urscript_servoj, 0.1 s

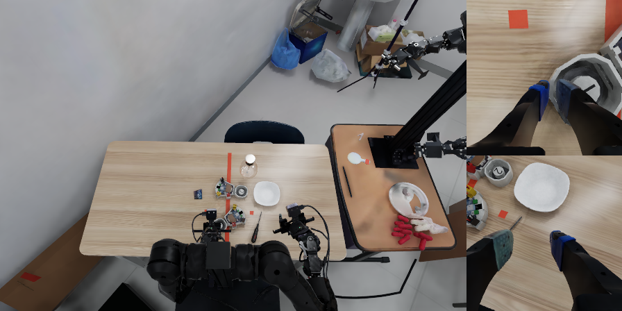R joints -48 40 28 119 44 19 -30, 228 -244 192, 72 25 -65, 33 -94 0, 33. L joints 15 -3 28 90 -3 30 39, 225 59 25, 55 2 -84, 3 -100 0, 7. Camera -127 -34 1291, 49 1 -87, 2 -100 1
servoj([-0.8294, 0.7042, 0.4850, 2.0838, 0.7733, 0.3252, -0.5202]) # right
rq_move(163) # right
servoj([0.2604, -0.0453, 0.4942, 1.5699, -0.0465, 0.5293, 0.6762]) # left
rq_move(236) # left

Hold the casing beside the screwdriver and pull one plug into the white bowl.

rq_move(167) # right
servoj([0.2575, -0.0474, 0.4954, 1.5687, -0.0473, 0.5263, 0.6833]) # left
rq_move(255) # left
